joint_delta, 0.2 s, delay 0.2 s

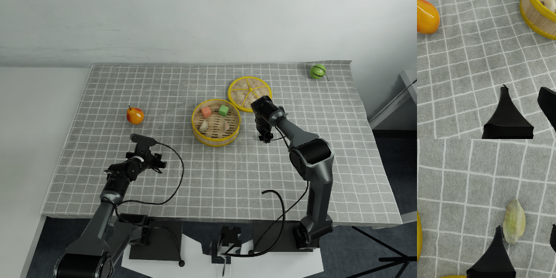R joints 23 119 -92 -14 70 112, 386 -183 58, 4 -23 -97, -99 -13 -1, 57. L joints -2 54 -29 -15 31 23, 245 258 133, 59 -16 -79, -26 -97 0, 38. Camera -114 32 942, 47 2 -88, 3 -100 -1

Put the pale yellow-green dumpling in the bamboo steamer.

R488538534489426487460 L500500500500500500501
